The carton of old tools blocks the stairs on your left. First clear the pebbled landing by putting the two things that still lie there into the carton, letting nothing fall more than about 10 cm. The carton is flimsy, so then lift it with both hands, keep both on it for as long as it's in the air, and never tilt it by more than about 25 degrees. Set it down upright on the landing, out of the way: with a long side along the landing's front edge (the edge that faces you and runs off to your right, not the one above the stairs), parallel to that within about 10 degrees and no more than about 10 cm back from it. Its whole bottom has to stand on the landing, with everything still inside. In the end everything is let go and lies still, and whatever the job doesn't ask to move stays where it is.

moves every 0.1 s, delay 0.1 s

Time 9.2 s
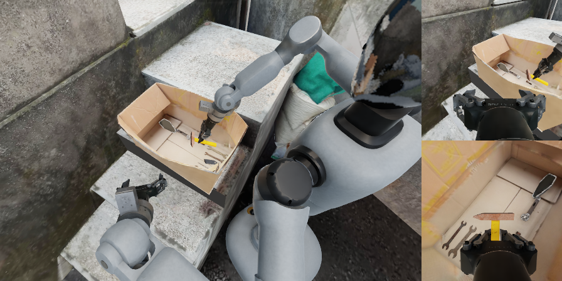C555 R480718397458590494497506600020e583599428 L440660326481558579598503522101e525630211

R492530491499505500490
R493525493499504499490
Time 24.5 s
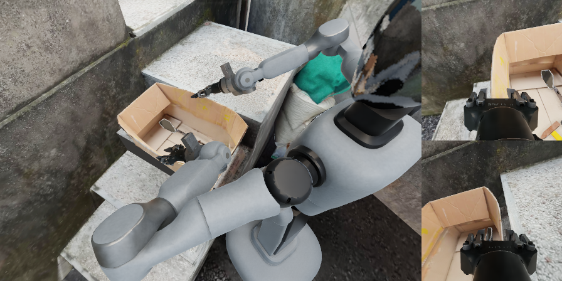C555 R474682447422556529551529581048e616607441 L442687362425555537553516583047e456609262

R499513499 L499508501
R500509500e493495499 L499505501
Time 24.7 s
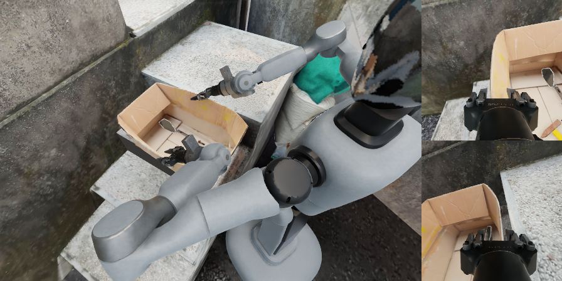C555 R474686446422556530551529581048e615608441 L442690362425555537553516583047e456609263

R500504501500500500460e494493499 L499502502500500500460
R500500502501500499460 L499501501499500500460
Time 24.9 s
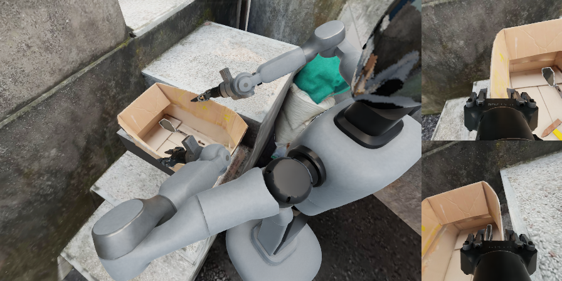C555 R474687446422556529551529581042e614608441 L442690362425555537553516583041e455609264

R499499503501500500464 L499500501500500500465
R498498499500499500483 L499500502500500500479
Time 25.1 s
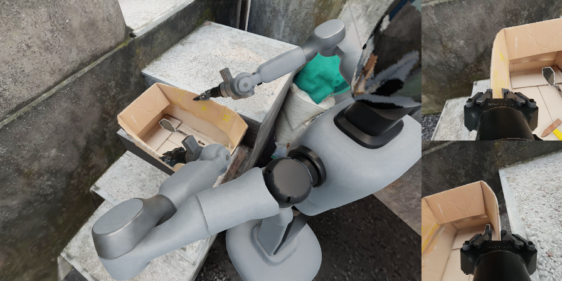C555 R475688447423557531553528580012e613607440 L442690362425555537553516583021e455609264

R496496495500499501494 L499500502500500500479
R496496495500499501494 L499500502500500500479
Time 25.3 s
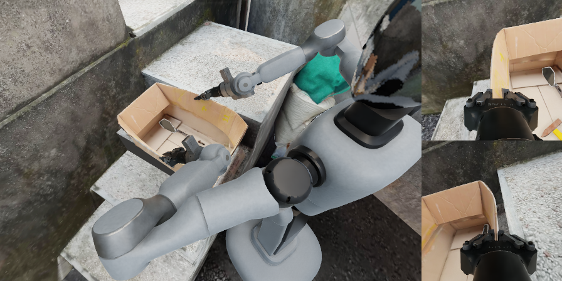C555 R475688448424557531553527580007e613607440 L442691362425555537553516583021e455609264

R496496495499499501495 L499500502
R496496495 L499500502
R496496495 L499500502
R496496495 L499500502
R496496495 L499500502
R496497496 L499500502
R497497496 L499500502
R497497496 L499500502
R497497496 L499500502
R497497495
R497497495 L499500502
R497497496
R497497496
R497497495
R497496497 L499498501
R498494498 L499496501
R497488499 L497489502
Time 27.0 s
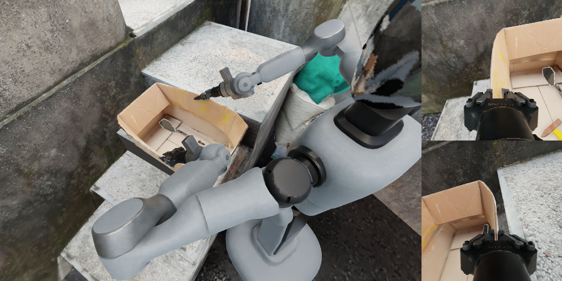C555 R475688448424557531553528580007e613607440 L442691362425556537553516583022e455609264

R495482501 L496482502
R488469504e497482498 L490470505
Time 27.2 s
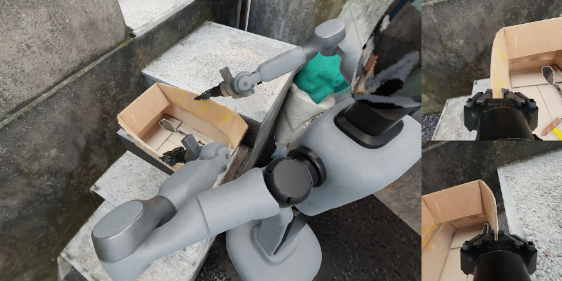C555 R475688447424558530553528580007e613606440 L442689362426557536553517583021e456609262

R482457507501499503495e495479497 L485462508
R476447510503499503495 L479455511502500502490
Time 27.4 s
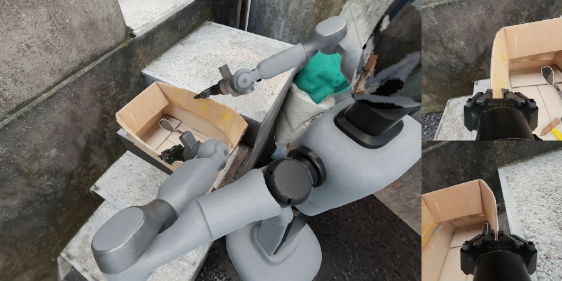C555 R474684448425559529553528580006e613603440 L440684362426557536554517583021e458609259

R475446510502500503495 L477453511
R475443510501500503495 L476450511
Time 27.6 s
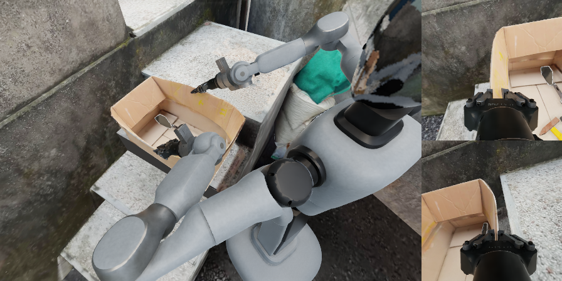C555 R470677449425559529553528580006e611599439 L437677364427557536554517582020e459610255

R476440510501500503495 L477448512502500502490
R480438509502501503495 L479446512502500502490
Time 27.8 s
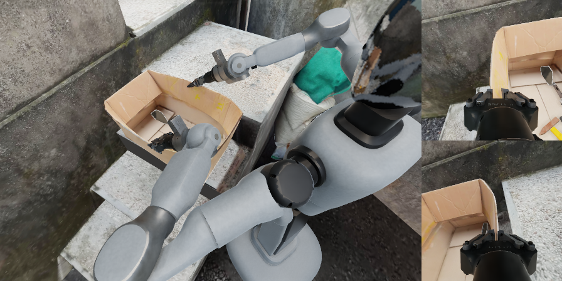C555 R467668451425559529553528580006e610596438 L433668366427558536554517582020e460610253

R483438508502501503495e497485496 L480445511502500502490
R487438509501502503495e500486497 L482445513502501502490
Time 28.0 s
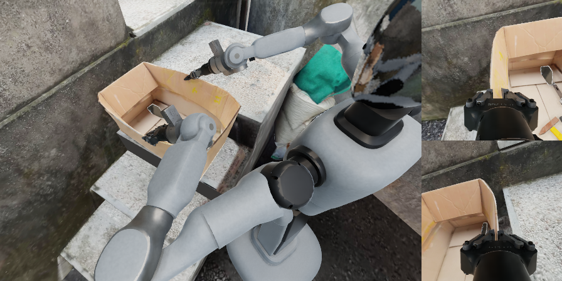C555 R464659453425559530553527580006e609592438 L430658367427558537554517582020e461610252

R490438510501503504495 L484445514502502502490
R496437511501503504495 L487445517502503502490
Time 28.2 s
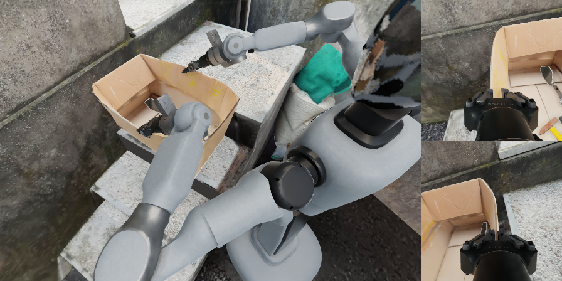C555 R463650455425559531555527579006e609590437 L427649370427558538556517581020e460610253

R501438513501504503495 L490446520502504502490
R508440516501505503495 L494448524502505502490
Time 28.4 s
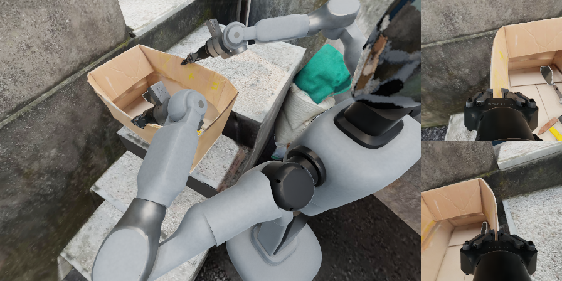C555 R463640457426559533557528578006e609586436 L425639373428557539557517580020e459608255

R511441517501505503495 L496449526502505502490
R519446520501507503495 L501453531502507502490
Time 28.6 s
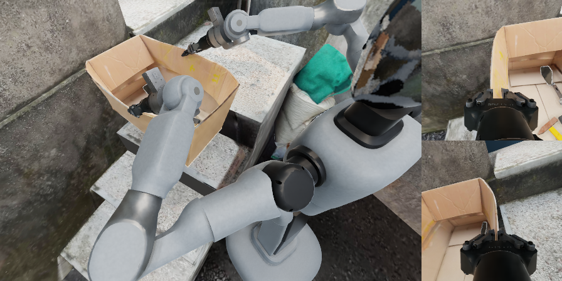C555 R466631460427559536559528576006e611582435 L425631377430557542560517578020e458604259

R524449522501508503495e520491500 L504456534502507501490
R530456523502508503495e524495502 L508462538501508501490
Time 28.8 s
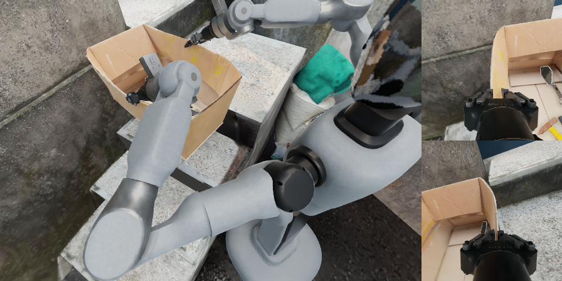C555 R470623464429559539563528572006e615580435 L426623384432557546564516575020e456600263

R533460524501508503495 L510466541501509501490
R537466525501509502495 L513473543501510501490e501465522
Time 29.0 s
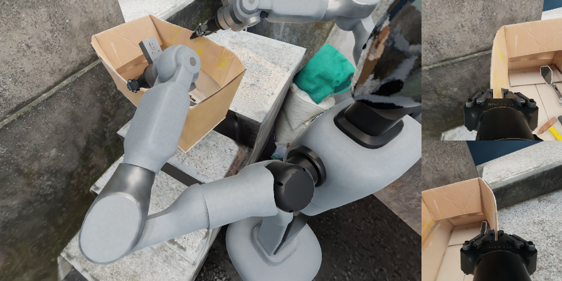C555 R477618469432558544567527569006e620579435 L428617391435557550569517571020e455595268

R540469525501510502495 L514476545502510501490e503463522
R542474523501511503495e529503502 L515480546501510501490
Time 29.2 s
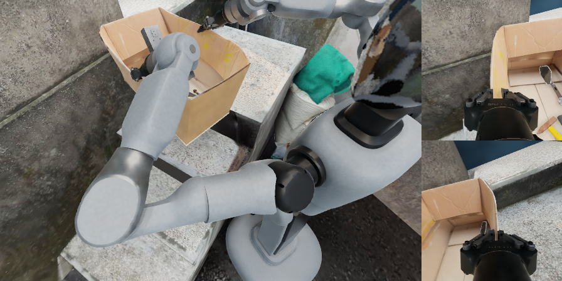C555 R485614475435559548572527564006e625578435 L431613400439557555574516565019e455589273

R543477523502511503495e529507503 L516482547501510501490
R543482522501511503495 L517485549501511502490
